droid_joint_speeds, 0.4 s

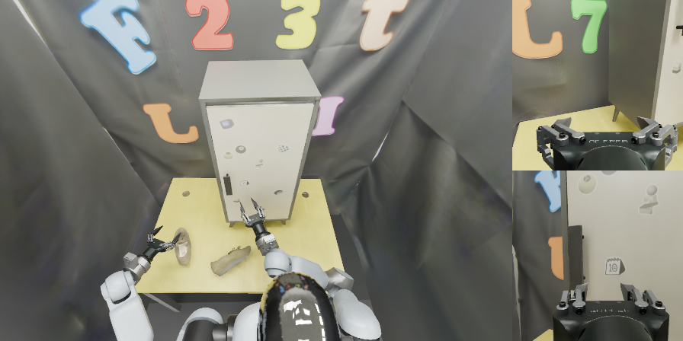R joints -33 77 -31 128 42 -34 58, 483 109 481, 92 39 7, 40 -92 -2, 51. L joints 95 -58 -89 -110 -28 33 59, 423 474 339, 91 -33 -25, -35 -94 0, 102. Camera -40 72 1266, 67 -1 -74, -1 -100 0

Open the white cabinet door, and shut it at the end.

[0.21, 0.12, -0.34, -0.22, -0.09, 0.28, 0.21, 0.50, 0.00, 0.00, 0.00, 0.00, 0.00, 0.00, 0.00, 0.00]
